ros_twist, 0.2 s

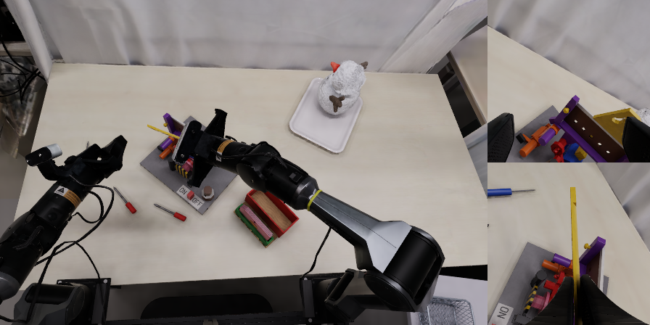R 316 51 258, 51 59 -62, 86 -34 39, 5. L 301 224 251, 90 -29 -31, -5 -80 60, 79. Camera -3 0 859, 41 -11 -91, -2 -99 11

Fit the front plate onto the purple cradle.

right_twist: {linear: {x: 0.025, y: 0.041, z: -0.020}, angular: {x: 0.26, y: 0.57, z: -0.41}}
right_gripper: {position: 0.000}
left_twist: {linear: {x: -0.052, y: -0.045, z: -0.009}, angular: {x: -0.45, y: 0.11, z: -0.12}}
left_gripper: {position: 0.080}
